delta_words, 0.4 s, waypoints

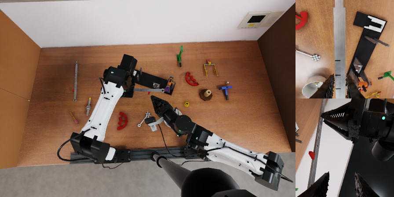R 30 642 211, -62 11 77, -27 -96 -9, 31. L -89 716 284, 4 98 21, 7 -21 98, 13. Camera 949, 0 95 31, 100 0 0

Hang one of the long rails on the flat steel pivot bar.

R left 13 down 45 near 5 tipaway 5 tipright 3 close 1 L right 0 close 13
